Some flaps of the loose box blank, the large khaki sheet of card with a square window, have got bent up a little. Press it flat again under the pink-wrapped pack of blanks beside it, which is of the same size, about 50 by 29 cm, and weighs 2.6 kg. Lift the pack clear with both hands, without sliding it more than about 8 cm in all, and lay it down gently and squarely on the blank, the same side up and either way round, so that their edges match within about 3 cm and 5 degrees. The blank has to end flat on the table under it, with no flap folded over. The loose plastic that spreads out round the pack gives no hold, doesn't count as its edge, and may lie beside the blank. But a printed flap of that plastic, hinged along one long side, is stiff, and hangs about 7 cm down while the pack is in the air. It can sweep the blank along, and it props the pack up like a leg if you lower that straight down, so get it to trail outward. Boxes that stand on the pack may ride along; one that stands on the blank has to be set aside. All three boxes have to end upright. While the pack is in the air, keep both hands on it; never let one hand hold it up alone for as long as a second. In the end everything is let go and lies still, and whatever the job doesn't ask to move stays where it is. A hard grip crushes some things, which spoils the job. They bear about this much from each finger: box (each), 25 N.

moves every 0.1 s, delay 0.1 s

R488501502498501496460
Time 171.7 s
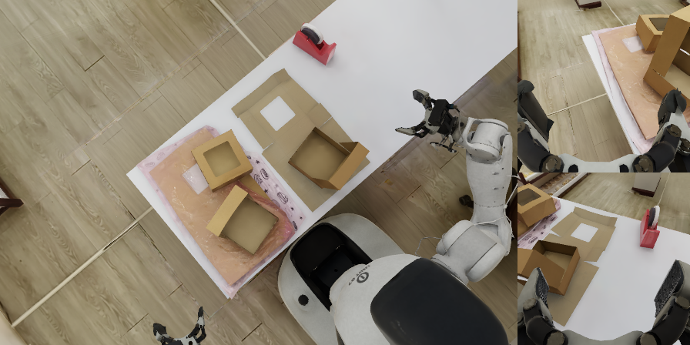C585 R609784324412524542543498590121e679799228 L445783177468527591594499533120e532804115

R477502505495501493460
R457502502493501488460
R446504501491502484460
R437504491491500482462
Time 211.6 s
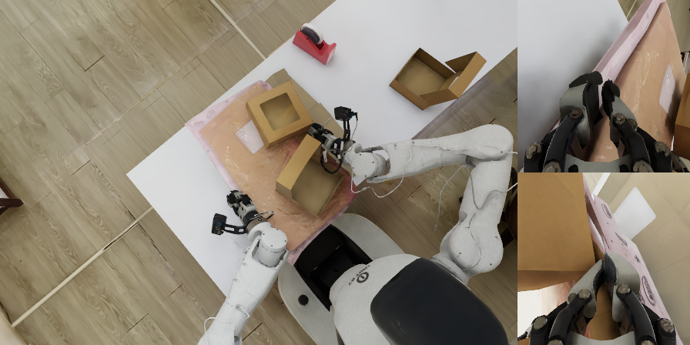C585 R544820318434548558565575511000e658757289 L480821264451555568515429569000e476762153

R480481483500494506500 L523484516505506497500
R482482484500494506500 L527484518505505497500
R483482486499494506500 L530484520505505497500
R487482488499494506500 L536484524505505497500
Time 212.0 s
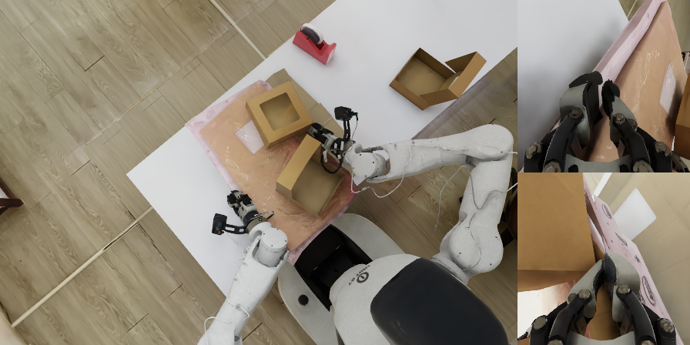C585 R544820318434548558565575511000e659757289 L481821264451555567515429569000e477762154

R489482489500493506500 L539484526505505497500
R492482492500493506500 L543484528506505497500
R493482492499493507500 L545484528506505497500
R494481493499493507500 L547484529505506496500
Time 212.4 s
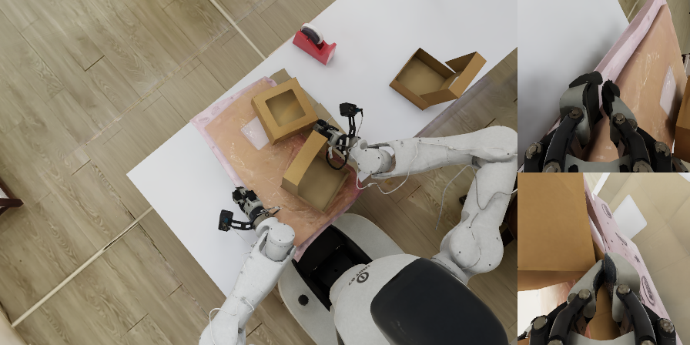C585 R549820321434548558565575512000e663755287 L485821267448554566514429569000e479765159

R493481493499493506500 L548484529505506496500
R492481493500493506500 L548484528505505496500
R492481493500492507500 L549485528505505496500
R493481493499492507500 L549485528505506495500
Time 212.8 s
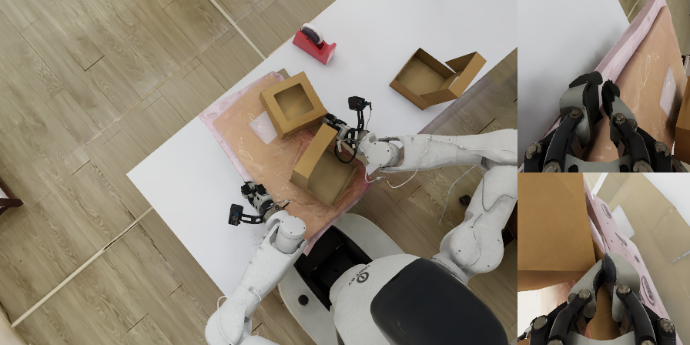C585 R556820326434548557565575512000e669753285 L493821272447554565513429570000e483768166

R492481493499492506500 L549485528505506495500
R491481493499492507500 L548484527505506496500
R491481492500492507500 L548484527505506496500
R491482492500492506500 L549485526505505496500
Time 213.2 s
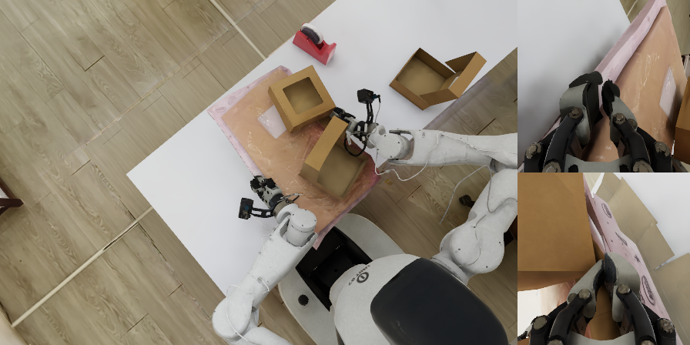C585 R563820332433548557565575512000e674752282 L500821277447554565513429570000e487770173

R490482492499492506500 L549485525505505496500
R490483492499491507500 L549486525505505495500
R489484492500491507500 L548487525505505495500
R489487492500492506500 L548489524505505495500
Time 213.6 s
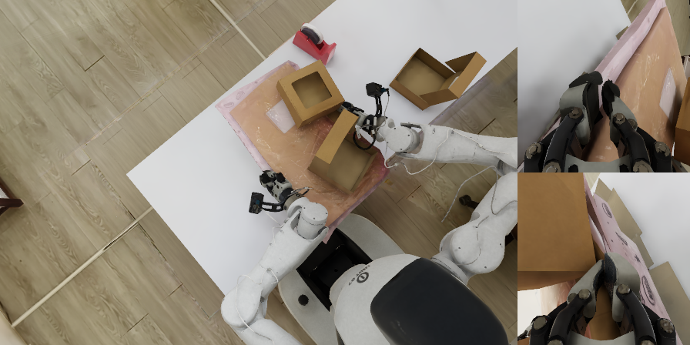C585 R570821337432548556565575513000e678751279 L508821281446554564512429570000e493773180

R488488492499491506500 L547489523505505495500
R487489491499491506500 L547490523504505495500
R487489491499491506500 L547491522504505495500
R486490490499491507500 L546492521505505495500
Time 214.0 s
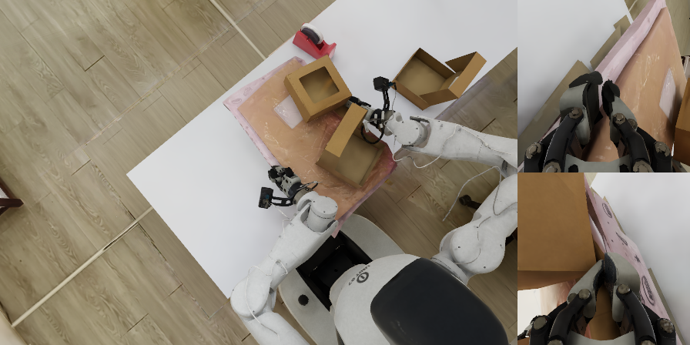C585 R577822341432549555565575514000e681750277 L515823285445555563511429570000e499775185

R485491490499491506500 L546492521505505496500
R485493489499491506500 L546492521505505496500e526508515
R486493489499491506500 L547492521504505496500e526508514
R486493489499491506500 L547492521504505495500
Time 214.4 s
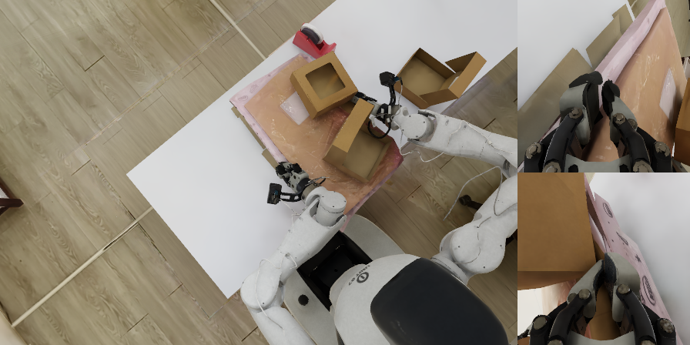C585 R582824346431548554564575515000e682750276 L521826288444554563509429570000e506777189

R485493490499491506500 L546490521505505495500
R484493489499491506500 L545490521505505496500
R483493488499492505500 L543490519505506496500
R481492486499492505500 L540489517504506496500
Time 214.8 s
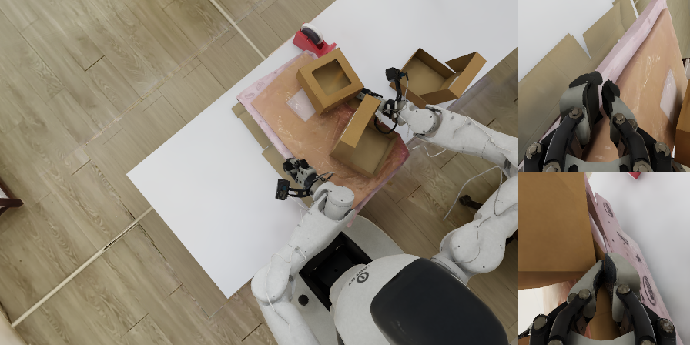C585 R588826350430548553564576516000e682750276 L527828292443554562508429570000e513779193

R479491487499491506500 L538489515504506496500
R479491488499491506500 L537488514504506496500
R479491488499492505500 L535489513505506496500
R477490487500493505500 L533489512505505496500e514504503
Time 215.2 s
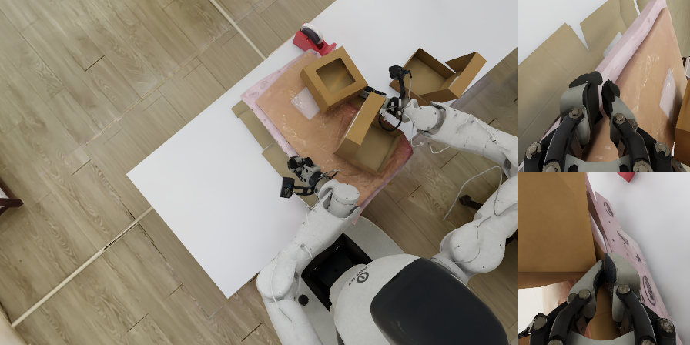C585 R591828351429548551563576517000e682750276 L531829293443555562508429570000e516779194

R475489486500493505500 L530488511504505496500e512505502
R476489487500493505500 L530488511503505496500
R477490488499493506500 L530487513504505496500
R478490488499493506500 L530487513504505496500
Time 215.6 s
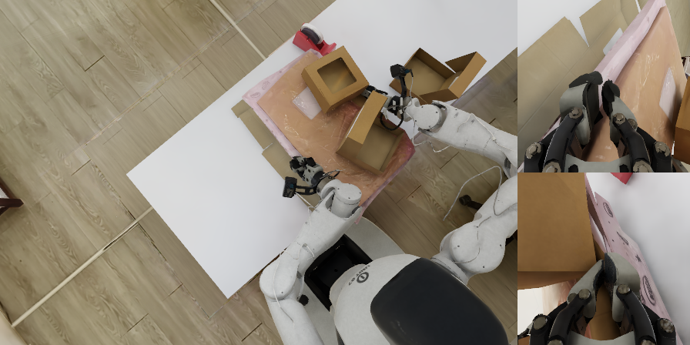C585 R592828352429548551563576517000e682750276 L533830294443555562508429570000e519781194

R476490487500493505500 L527487512504505496500
R474489486500493505500 L525486511504505496500
R473488485500493505500 L524486510504504497500
R474488485499493505500 L524486510504504497500
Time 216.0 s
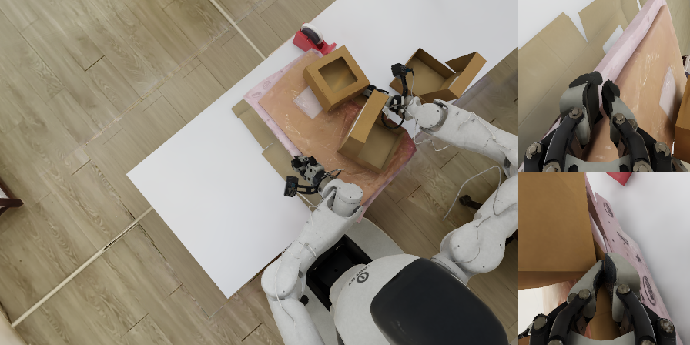C585 R593829353429548551563576517000e682750276 L534830294444555562508429570000e520781195

R474488485499493505500 L524486510505505496500
R474488486500494505500 L524486510505505496500
R474487486500494505500 L524485510504505497500
R474487486500494505500 L524486510504505497500
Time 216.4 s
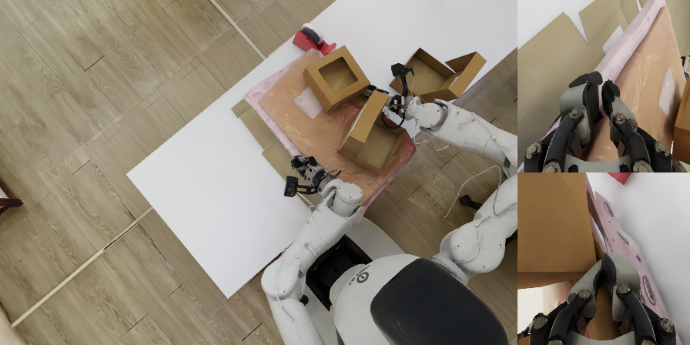C585 R593829353428548550563576517000e682750276 L534830294444555562507429570000e520781195

R474488486500494505500 L524486510504505497500
R474488486500494505500 L524486510504505497500
R474488486500494505500 L524486510504505497500
R474488485500494505500 L524486510504505497500
R474488485500494505500 L524486510504505497500
R474488485499494505500 L524486510504505497500
R474488485499494505500 L524486510504505497500
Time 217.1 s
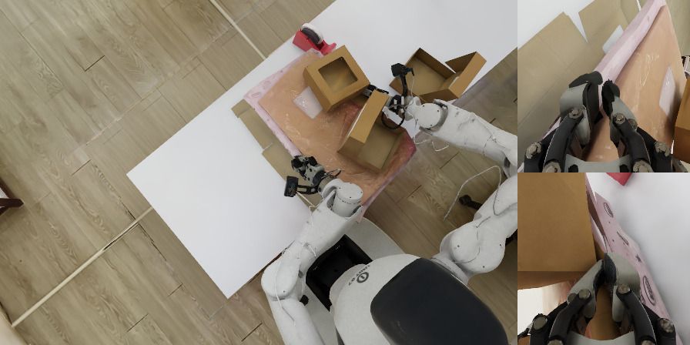C585 R593829353429548551563575517000e682750276 L534830294444555562508429570000e520781195

R471489483499494505500 L522487511504505496500
R467491482499494505500 L520488511504505496500
R462492479499494505500 L516490512504505496500
R459494476499493505500 L512491512504505496500
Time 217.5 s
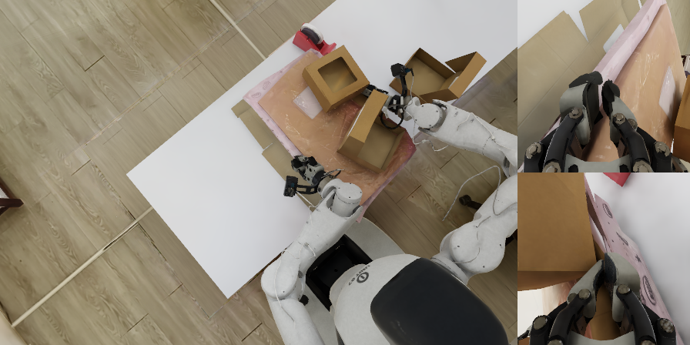C585 R592830353430549552564575516000e681750276 L533831294445556562507429570000e519781194

R457494474498493505500 L511490512504506497500
R456494473498493505500 L511489513504506497500
R455492473498493506500 L512487513504507497500
R455491473498493506500 L514486513505507496500
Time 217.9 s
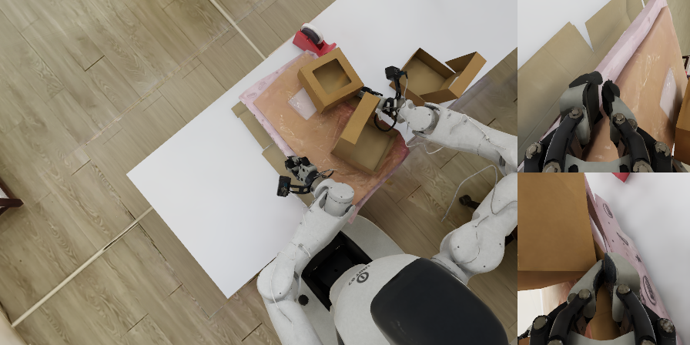C585 R588831352431549553565575515000e679751278 L528834294445556562507430571000e516781193

R454491472499493506500 L514486513505507497500e496501497
R455491472499493506500 L516486513505508496500e497501498
R454491471498493506500 L517487512505507495500
R454490471498493506500 L518487512505507495500
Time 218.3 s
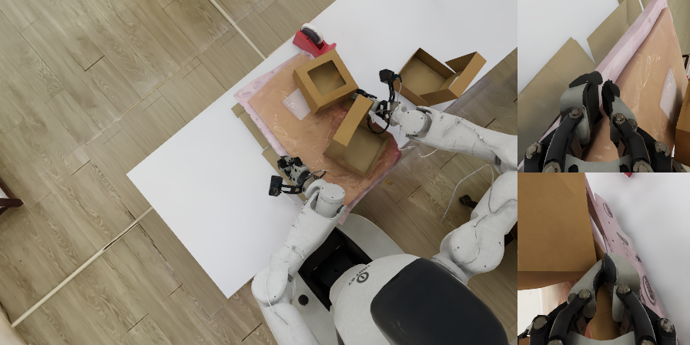C585 R584833351432549555565575514000e677752280 L522835294446556563509430571000e512781191

R454490471498493506500 L518485514505508496500
R454491470498493506500 L518484515505508496500
R454491470498493506500 L519484515505508496500
R454491470498492506500 L520484515505508496500
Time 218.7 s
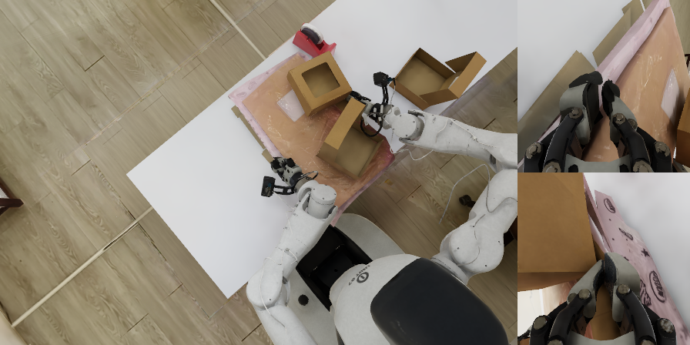C585 R579834349434549556565575512000e674753282 L516836294446556563510430571000e509781188

R453490470498492506500 L520484515506508496500
R453490470498492506500 L520485515506508495500
R453490469498492507500 L521486515506508495500
R454491470498493507500 L522486516506509495500
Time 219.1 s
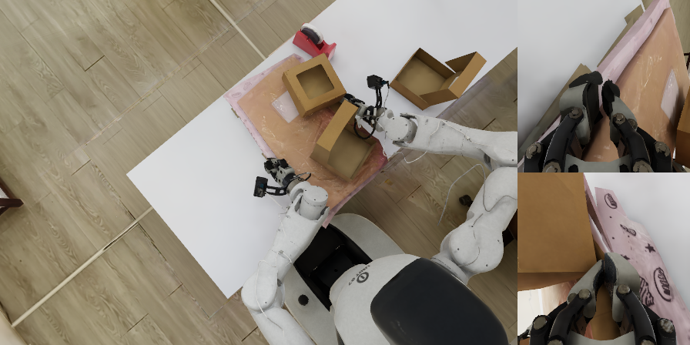C585 R574835347434549557566574511000e671754283 L510838293447556564511430571000e505780187

R454492470498493507500 L523487516506509495500
R455492470498492506500 L525487517505508496500
R457493471498492506500 L529489518505508496500
R459495473499492507500 L531491519506508495500
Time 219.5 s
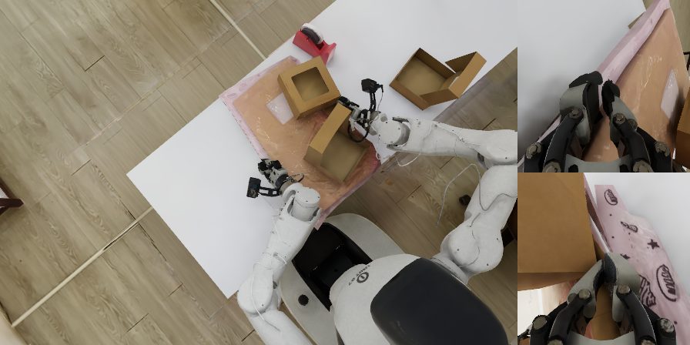C585 R570838346435549558566574510000e668756285 L505840293448556564513431571000e503779185

R461496474498492507500 L533493518506508494500
R463497474498491507500 L535494518506508494500
R464496475498491507500 L537496517505508495500
R465496475498492507500 L538496517505507495500
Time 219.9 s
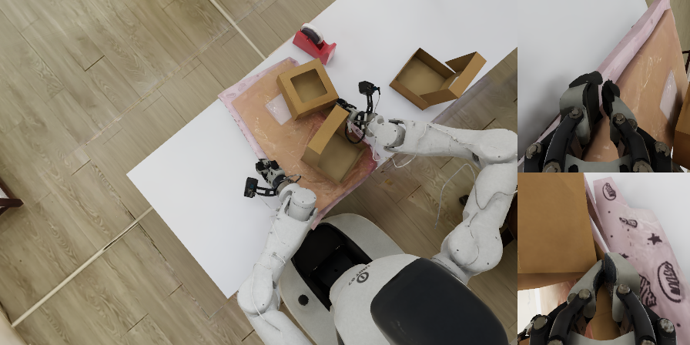C585 R569842345436549558566574510000e665758286 L503843293449556565513430570000e503780185

R465496477499492507500 L540496518505507495500
R466496478499492507500 L541496520505507494500
R467496478499492507500 L541495519505508494500
R467494479498492507500 L540494518506508495500
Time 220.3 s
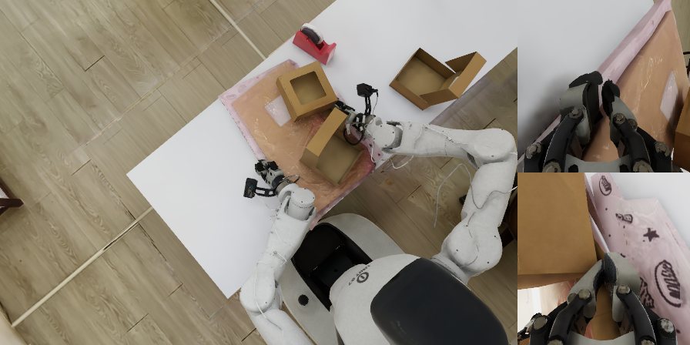C585 R569846345435549558566575510000e663759287 L503847293449556565513430570000e504781185

R470493480498492506500 L537493515505507495500
R472492481498493505500 L536492513504507494500
R474491483499494505500 L534490513504507495500
R475492484499494505500 L531490512504506495500
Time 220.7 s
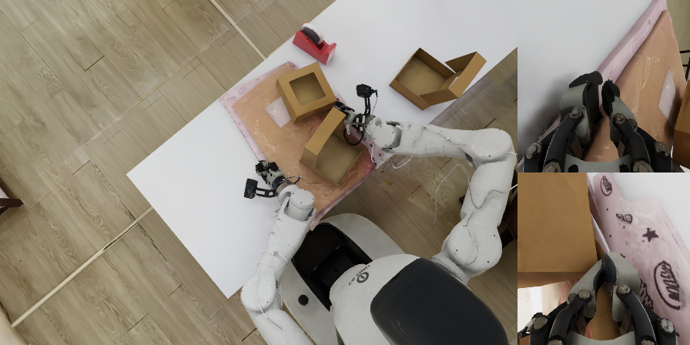C585 R569848344435550557566575510000e662760287 L503849292449556566513430570000e505781185

R477493485498494505500 L530491511504506495500
R479494485498494504500 L529493510503506495500
R480495485498495504500 L528493510503505496500
R480495485499495504500 L528493510503505496500
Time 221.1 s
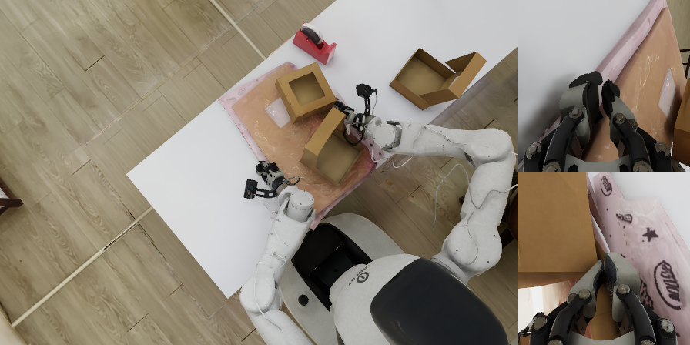C585 R569848345434549557565575511000e662760287 L504850292450556566513430570000e504782184

R479495485499495503500 L529493511503505496500
R479495484499495503500 L529493511503505496500
R479495484498495503500 L529493512503505496500
R479495484498495503500 L529493512503505496500
R479495484498495503500 L530493512503505496500
R479495484498495503500 L530493512503505496500
R479495484498495503500 L529493512503505496500
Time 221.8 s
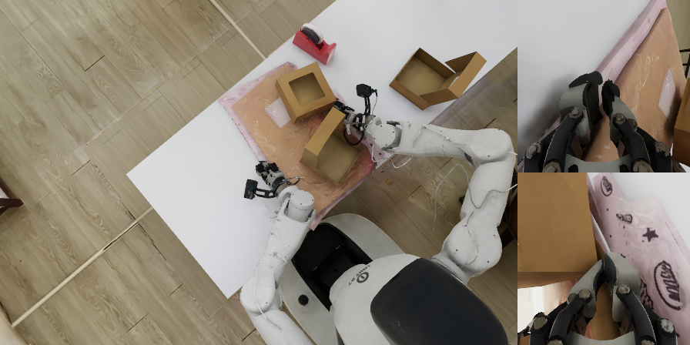C585 R569848345434549557565576511000e662760287 L504850292450556566513430570000e504782184

R479495484499495503500 L529493512503506496500
R479495484499495503500 L530493512503506496500
R479495484498495503500 L530493512503505495500
R479495484498495503500 L529493512503505495500
R486498489499496502500 L523497508502504496500
R494501494499498501500 L516501504501503497500
R501502500499499500500 L510502498500503497500
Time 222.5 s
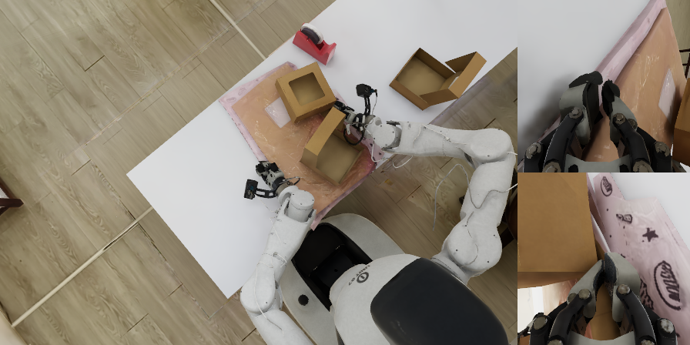C585 R569848345434549557565576511000e662760287 L504850292450556566513429570000e504782184

R509503505500500499500 L504503492500502498500
R517499505 L502500484
R524496503 L499497478
R526484499 L500486475
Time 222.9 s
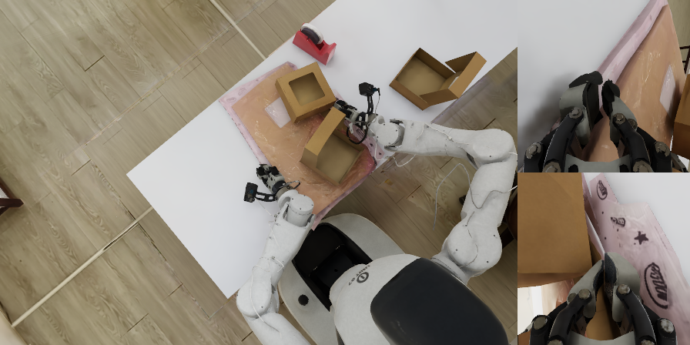C585 R572848346434549556565575511000e665759286 L504849288452556567513429569000e501782180

R525473498 L503477473
R524464498 L505466477
R521459496 L505460479
R514463497 L505464487
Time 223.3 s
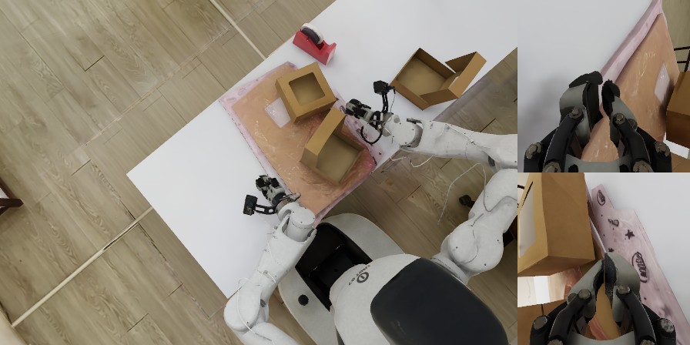C585 R582838344434550556566575511000e675754281 L504840277452557566513430570000e493780172

R508470499 L503472492
R503484499 L502485497
R501493501 L501494500
hold
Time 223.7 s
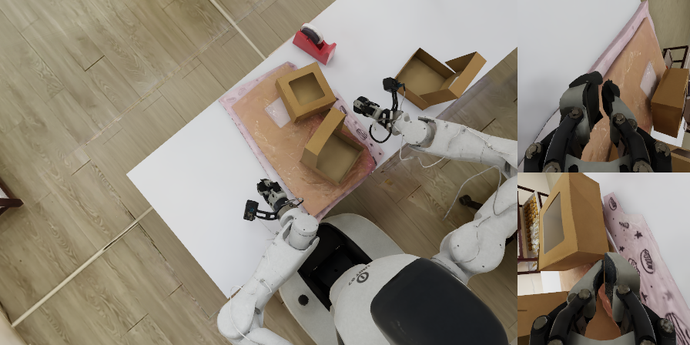C585 R585829343434549556565575511000e682750276 L505831274452557567513429569000e489777169

hold
hold
hold
hold
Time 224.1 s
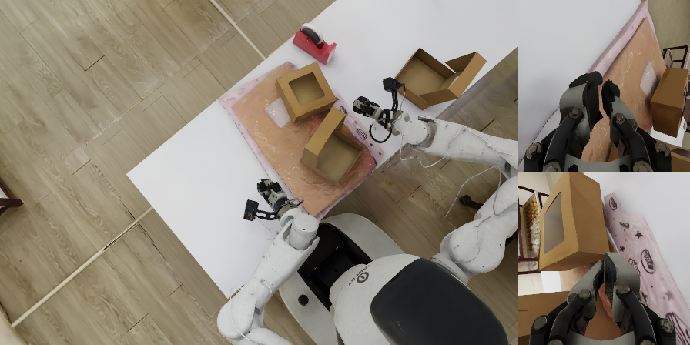C585 R585829343434549556565575511000e682750276 L505831274452557567513429569000e489777169

hold
hold
hold
hold
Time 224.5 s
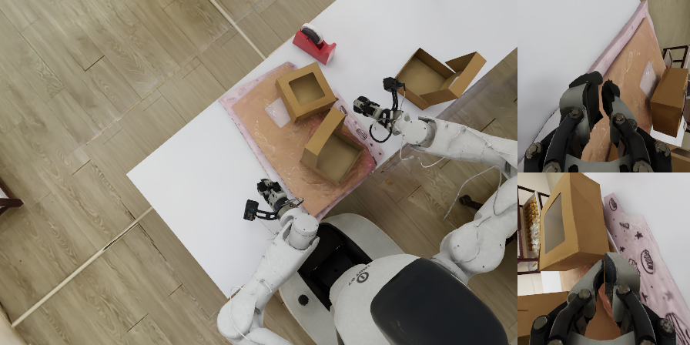C585 R585829343434549557565575511000e682750276 L505831274452557567513429569000e489777169

hold
hold
hold
hold
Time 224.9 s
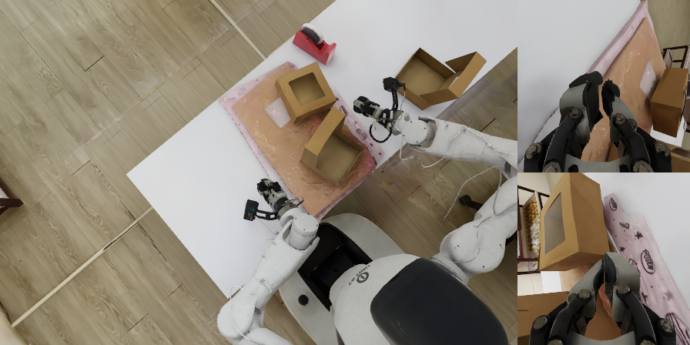C585 R585829343434549557565575511000e682750275 L505831274452557567513429569000e489777169

done
